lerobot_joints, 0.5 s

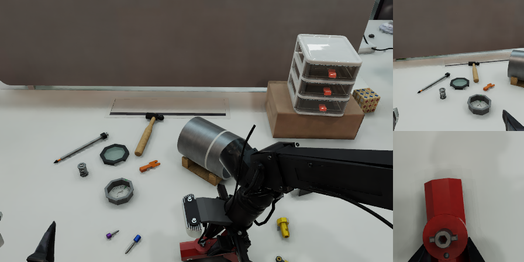R joints 32 113 78 -42 -27 -66, 303 -26 33, -8 48 -87, 99 16 0, 32. L joints -10 1 1 3 -3 3, 244 268 181, 99 -12 3, -12 -99 -3, 88. Camera -43 1 606, 77 0 -63, 0 -100 0
{"right_j1.pos": 31.8, "right_j2.pos": 112.7, "right_j3.pos": 78.0, "right_j4.pos": -42.4, "right_j5.pos": -27.2, "right_j6.pos": -66.1, "right_grip.pos": 36, "left_j1.pos": -9.8, "left_j2.pos": 1.0, "left_j3.pos": 1.5, "left_j4.pos": 3.2, "left_j5.pos": -3.3, "left_j6.pos": 2.9, "left_grip.pos": 100}

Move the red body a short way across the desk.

{"right_j1.pos": 31.8, "right_j2.pos": 112.5, "right_j3.pos": 78.2, "right_j4.pos": -42.5, "right_j5.pos": -28.2, "right_j6.pos": -66.4, "right_grip.pos": 0, "left_j1.pos": -9.8, "left_j2.pos": 1.0, "left_j3.pos": 1.5, "left_j4.pos": 3.2, "left_j5.pos": -3.3, "left_j6.pos": 2.9, "left_grip.pos": 100}
